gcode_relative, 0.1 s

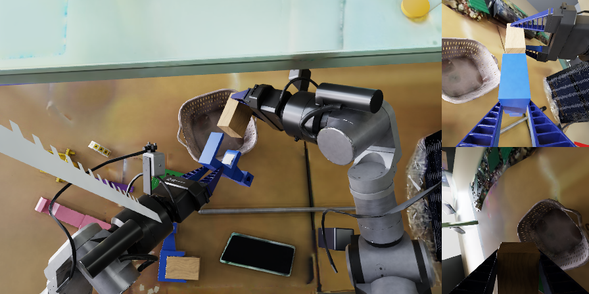R 525 -45 233, 48 57 -66, -27 -62 -74, 54. L 377 17 237, 66 -63 -41, -25 -69 67, 36. Camera 253 2 924, 24 0 -97, 0 -100 0

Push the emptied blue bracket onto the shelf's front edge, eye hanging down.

T1 G91 G1 X0.0 Y0.0 Z0.0 A0.0 B0.0 C0.0 S12.8
T2 G91 G1 X0.0 Y0.0 Z0.0 A0.0 B0.0 C0.0 S0.0
